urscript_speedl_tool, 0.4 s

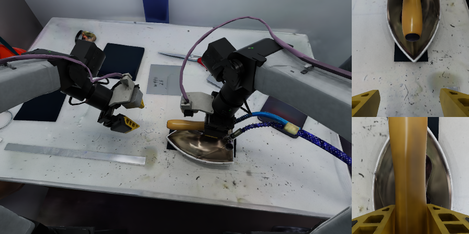R 91 482 236, -23 97 -6, 13 9 99, 28. L -107 475 265, 73 67 -10, -12 -1 -99, 60. Camera 600, 0 88 48, 100 0 0

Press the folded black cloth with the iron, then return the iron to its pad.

speedl(in_tool([-0.026, -0.002, 0.067, 0.02, 0.00, -0.02]), a=5) # right
rq_move(255) # right
speedl(in_tool([0.000, 0.000, 0.000, 0.00, 0.00, 0.00]), a=5) # left
rq_move(92) # left
